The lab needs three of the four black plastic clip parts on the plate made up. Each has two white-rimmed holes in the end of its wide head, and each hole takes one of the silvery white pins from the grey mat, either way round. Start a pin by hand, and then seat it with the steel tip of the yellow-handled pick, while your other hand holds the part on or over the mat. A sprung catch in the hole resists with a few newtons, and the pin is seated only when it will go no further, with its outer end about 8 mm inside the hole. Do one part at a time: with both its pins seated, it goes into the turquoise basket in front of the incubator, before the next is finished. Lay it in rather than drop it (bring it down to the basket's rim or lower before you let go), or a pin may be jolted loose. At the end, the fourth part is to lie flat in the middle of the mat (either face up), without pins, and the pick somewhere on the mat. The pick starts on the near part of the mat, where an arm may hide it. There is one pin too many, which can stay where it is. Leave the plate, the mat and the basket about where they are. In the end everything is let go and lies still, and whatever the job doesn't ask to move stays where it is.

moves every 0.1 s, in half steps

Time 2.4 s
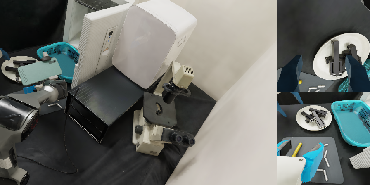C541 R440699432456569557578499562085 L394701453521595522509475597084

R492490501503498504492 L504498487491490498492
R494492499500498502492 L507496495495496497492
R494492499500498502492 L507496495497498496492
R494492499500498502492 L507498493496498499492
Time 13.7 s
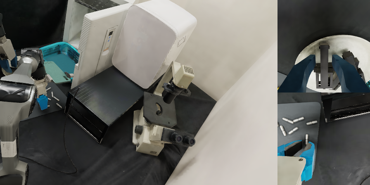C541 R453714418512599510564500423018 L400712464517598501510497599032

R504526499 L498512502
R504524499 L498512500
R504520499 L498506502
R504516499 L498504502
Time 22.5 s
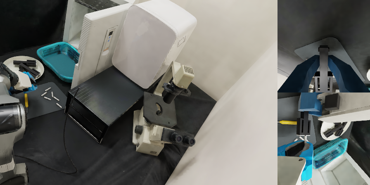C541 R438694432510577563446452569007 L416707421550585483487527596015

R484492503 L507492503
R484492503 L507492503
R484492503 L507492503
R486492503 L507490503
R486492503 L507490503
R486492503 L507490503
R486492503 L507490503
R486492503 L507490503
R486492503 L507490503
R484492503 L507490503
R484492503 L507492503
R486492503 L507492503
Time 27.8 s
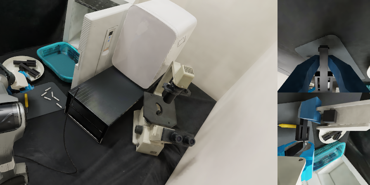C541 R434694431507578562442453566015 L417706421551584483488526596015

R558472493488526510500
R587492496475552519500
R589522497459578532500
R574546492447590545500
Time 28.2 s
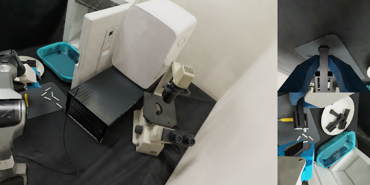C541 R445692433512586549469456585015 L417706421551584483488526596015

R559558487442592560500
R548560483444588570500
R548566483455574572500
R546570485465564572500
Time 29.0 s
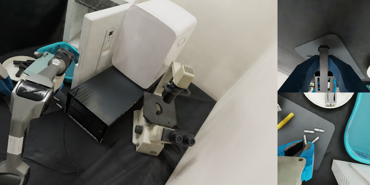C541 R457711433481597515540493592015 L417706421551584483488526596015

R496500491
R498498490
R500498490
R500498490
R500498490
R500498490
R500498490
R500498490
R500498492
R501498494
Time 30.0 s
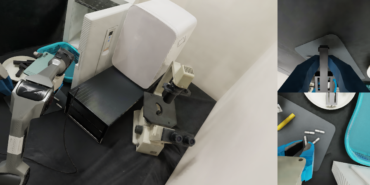C541 R456711433481597515539494592015 L417706421551584483488526596015

R501498494
R501498496
R501498496
R501498496
R501498496
R501498496
R501498496
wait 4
R502508498496502499500
R501514496
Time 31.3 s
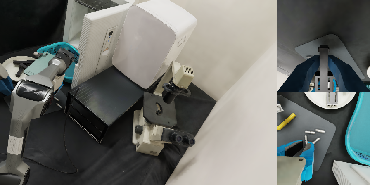C541 R457710432480597514539495592015 L417706421551584483488526596015

R502522498494500499500
R504526499494500499500
R504530499492500500500
R505524503
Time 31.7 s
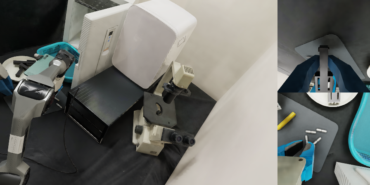C541 R456714432480597511539498592015 L417706421551584483488526596015

R505520503
R505520503
R505518505
R505518503
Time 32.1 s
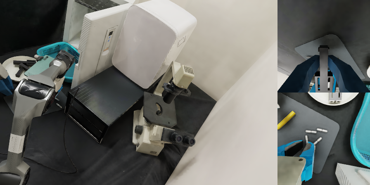C541 R456715431480597510540499592015 L417706421551584483488526596015

R505518505
R505516505
R503514506
R505512505
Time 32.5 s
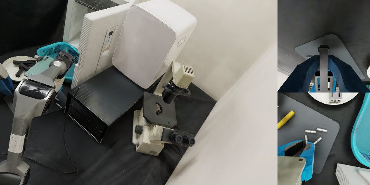C541 R456716431480597510540499592015 L417706421551584483488526596015

R503512504
R503512504
R503512504
R503510504
R503510504
R503510504
R503508504
R503508504
R503506504
R503506504
R503506504
R503506504
R503506504
R503504504
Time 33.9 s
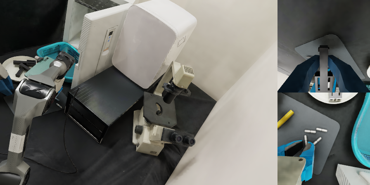C541 R457717431480598509540499592015 L417706421551584483488526596015

R503502504
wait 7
R502502502500500498495
R502502502500500498495
R502502502500500500495
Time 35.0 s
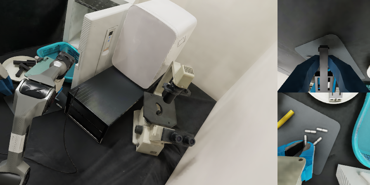C541 R456717431480598509540500592010 L417706421551584483488526596015

R503500504500500500495
R501500504500500500495
R503500506500500500495
R503500504502500500495
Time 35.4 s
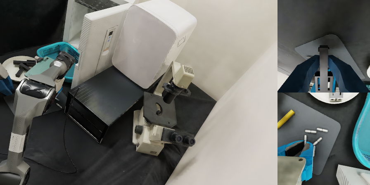C541 R456717431480598508539501592007 L417706421551584483488526596015

R503500506502500500495
R503500506502500500506
R503500504
R503478504506502499500
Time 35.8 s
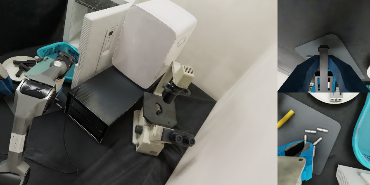C541 R456717431480598508539500592007 L417706421551584483488526596015

R501454504508502499500
R492422500517482481500
R482396493524462463500
R473392489535440447500
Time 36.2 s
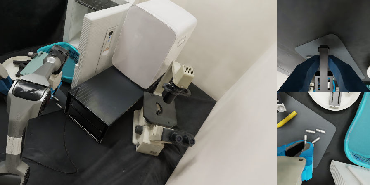C541 R456707432491598516528487595007 L417706421551584483488526596015

R471406485541428439500
R473418487550422440500
R478420494556418442500
R469414496552426453500
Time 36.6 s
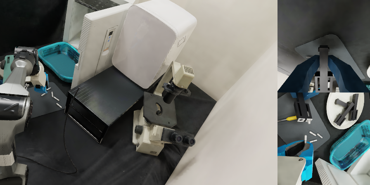C541 R451695429508591541478461590007 L417706421551584483488526596015

R456406496548434462500
R454440494532460478500
R458478494518478488500
R475498495507492497500
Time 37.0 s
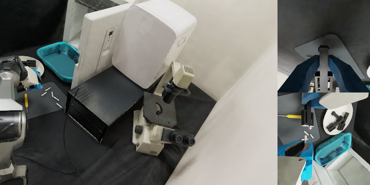C541 R445687429508582557453453575007 L417706421551584483488526596015

R489500494
R497494496
R498492498
R498490498
R498490498
R500490498
R500490498
R500490498
R498490498
R500490498
R500492498
R498492498
R498494498
R500494498
R491502494500498500500
R482508491498496498500
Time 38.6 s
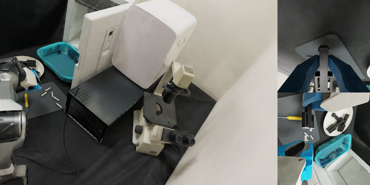C541 R444688428508582557453452574007 L417706421551584483488526596015

R484508493
R482510493498494498500
R484512493496494499500
R482514493496494499500
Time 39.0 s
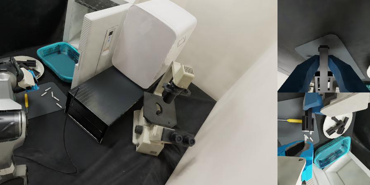C541 R442689428507582557451453573007 L417706421551584483488526596015

R482514493496494499500
R480512492496496499500
R480512492496496499500
R480510492496496501500
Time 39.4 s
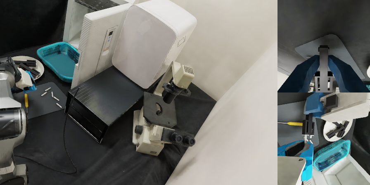C541 R439691427506583556448455573007 L417706421551584483488526596015

R489506494
R493504495
R493504495
R493504495
R493504495
R493504495
R495504495
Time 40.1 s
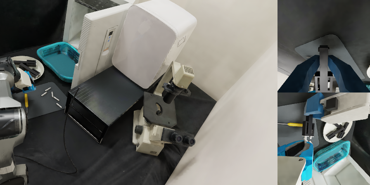C541 R438691427505583555448455573007 L417706421551584483488526596015

R497502494
R497502496
hold
hold
hold
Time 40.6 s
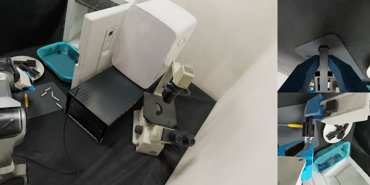C541 R438692427505583555448455573007 L417706421551584483488526596015

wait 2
R498502498500498498500
R491506498
R494506499
R491506498498496498500
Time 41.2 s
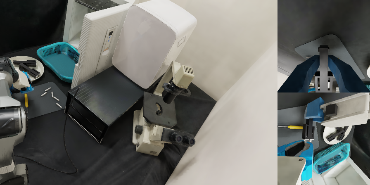C541 R436693426505584554447456573007 L417706421551584483488526596015

R491506498
R494506499
R496504499
R496502501
R496502501
R496502501
hold
R496502501
hold
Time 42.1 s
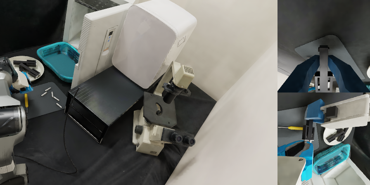C541 R436693426505584554446457572007 L417706421551584483488526596015

hold
hold
hold
R498500500500498500517
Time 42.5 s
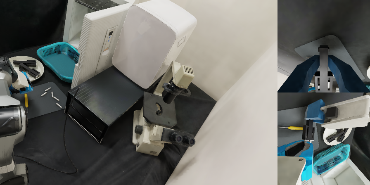C541 R435693426505584554446457572010 L417706421551584483488526596015

R498500500500498500517
R500500500500500500511
hold
hold
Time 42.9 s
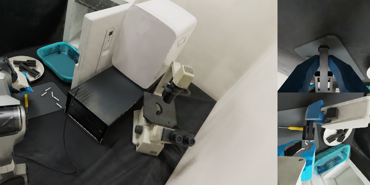C541 R435694426505584554446457572023 L417707421551584483488526596015

hold
R512480498
R526462495
R534460487497488493500 L495498519500492500500
R543464482493478483500 L487498539500484500500
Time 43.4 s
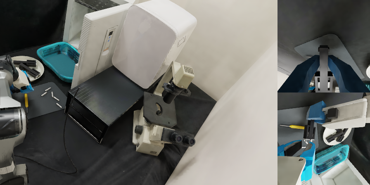C541 R436690425504585553442459570023 L417706422552584484486526595015

R530496484481450465500 L483498548500480502500
R512524486473428452500 L483500548500480502500
R498542488466406449500 L486502531500488502500
R494550489460396453500 L487506517501494504500
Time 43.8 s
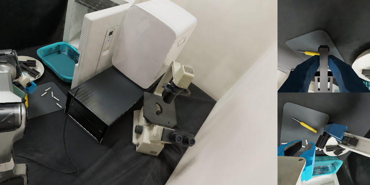C541 R437693424505591542411485543023 L416705428554583489478527594015

R496548489462390462500 L489508508
R494546489462388473500 L491508504
R490548490470392483500 L491508504
R486552488476398492500 L491508504
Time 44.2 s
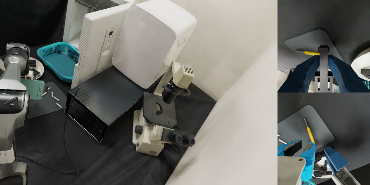C541 R434702423498597524402502483023 L416705429554583489478526594015

R488548490484432499500 L491508504
R493544493488462500500 L490508502
R499524496492488501500 L490510502
R504508499 L492508501
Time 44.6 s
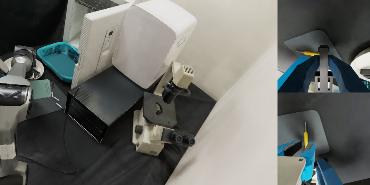C541 R432710422494599516409501459023 L415705429554584490477526594015

R507496503 L492508501
R509492502 L494506501
R509492502 L494506501
R508494500 L494506499
R508494500 L494506499
R510494500 L494506499
R510494500 L494506499
R510494500 L494506499
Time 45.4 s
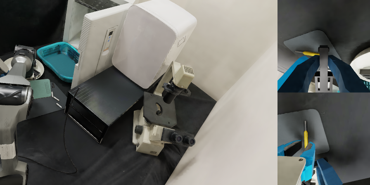C541 R432709422493598516409501459023 L415705429553584490477526594015

R508494500 L494506499
R508494500 L496504499
R508494500 L498504498
R508494500 L498504498
R508494500 L498504498
R508494500 L498502498
R508494500 L498502498
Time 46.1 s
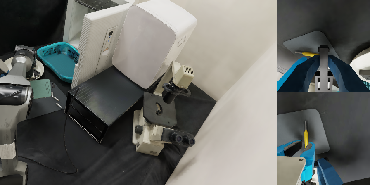C541 R432709423493598516409500459023 L415705429553584490477526594015

R508494500 L498502498
R506496499 L498502498
R502496500 L498502498
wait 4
R502504498
R502512500498500498500
R502520500494500499500
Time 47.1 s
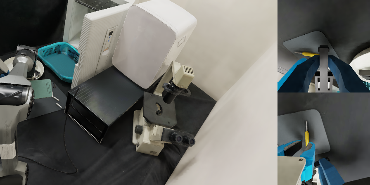C541 R433709423493599516408500460023 L415705430553584490477526594015

R504526497491500498500
R504528497491502498500
R501524496493502497500
R502522498
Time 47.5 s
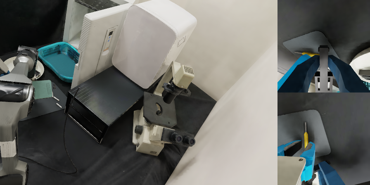C541 R433713422494599512408499460023 L415705430553584490477526594015

R502520498
R502516500
R502516500
R502518498
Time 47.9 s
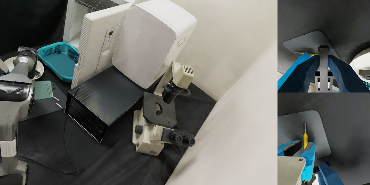C541 R433714422494599511408499460023 L415705430553584490477526594015

R502516500
R502514498
R502512500
R502510500
R502510500
R502510500
R502510500
R502510500
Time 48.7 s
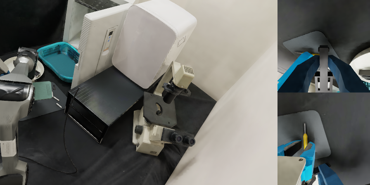C541 R433715422494599511408499460023 L415705430553584490477526594015

R502508498
R500506498
R500504498
hold
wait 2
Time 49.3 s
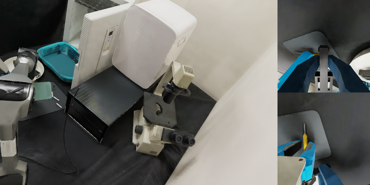C541 R433716422494599511408499461023 L415705430553584490477526594015

hold
hold
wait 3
R502502500500498500495
R502502500500498500495
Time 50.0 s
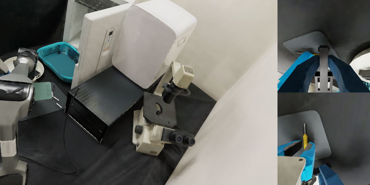C541 R433716422494599511408499461020 L415705430553584490477526594015

R500502500500500500492
R500502498500500500492
R497502496498500502493
R495500497498500502495
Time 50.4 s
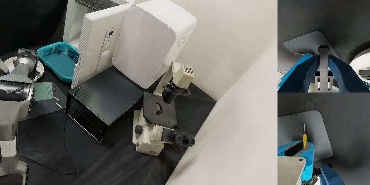C541 R434716423496599512408501461011 L415705430553584490477526594015

R493500495498500502495
R493500495498500502495
R493500495498498502495
R493500495498498502506
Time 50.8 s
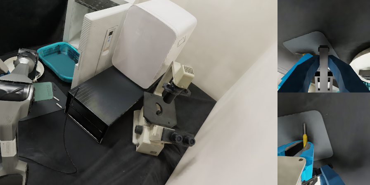C541 R434716423496599512408501461011 L415705430553584490477526594015

R491500496
R495476495501500504500
R499454494505500505500
R520438498513534495500
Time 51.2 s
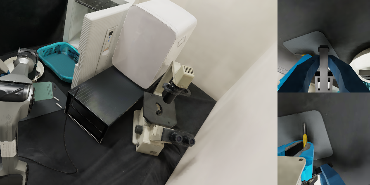C541 R434714423495599514407501463011 L415705430553584490477526594015

R539426503524568487500
R554434506539600489500
R554446508551610490500
R550452517564612504500
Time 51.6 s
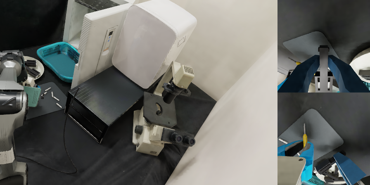C541 R442706421515594530402511514011 L415705430553584490477526594015

R547454522572610515500
R547450524580602534500
R548448526582594547500
R550444525580582566500 L508498488498502502500
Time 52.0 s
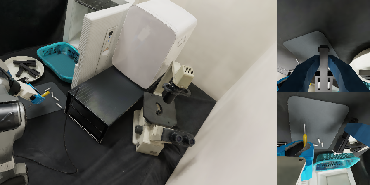C541 R451702422526580554426480565011 L415705429553584490477526594015

R552440525576570577500 L516496475497504505500
R569432521558550568500 L530492454492510520500
R591426519543534553500 L541486439486516533500
R561450513524516528500 L544492433489516537500
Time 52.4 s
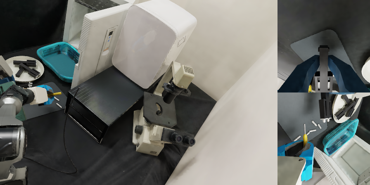C541 R463694425518569570462439570011 L420705422542589483480528594015

R517484503512506512500 L541502429492512534500
R492498500507500503500 L525518450496506521500
R494494503 L512524475498502511500
R500486508 L505516495
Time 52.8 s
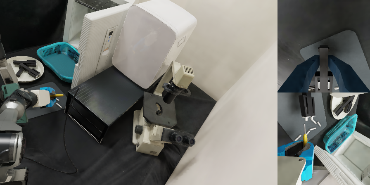C541 R463695424516568572466436569011 L423707414529593477479529593015

R500482508 L502508500
R501484508 L504502501
R501484508 L504500501
R501484508 L504500501
R501484506 L504500501
R503484506 L504500501
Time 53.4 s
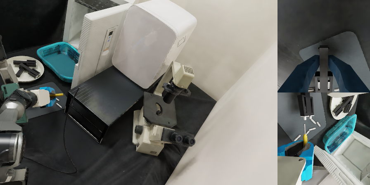C541 R463695424516568572466435568011 L423708414529593477479529593015

R503486507
R503484507
R503484507
R503486506
R503484506
R503486506
R497486507501498496500
R493490505501496496500
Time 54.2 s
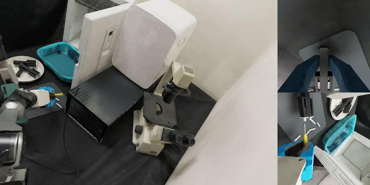C541 R462695424515568572466435568011 L424708415529593478480528594015

R495488505
R499490504
R497490505501498496500
R494492503499496496500
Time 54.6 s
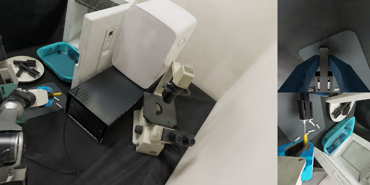C541 R461695424514568572465435568011 L423708415529593478480528594015

R494494503
R493496503499496496500
R494494503
R497492505 L502498502
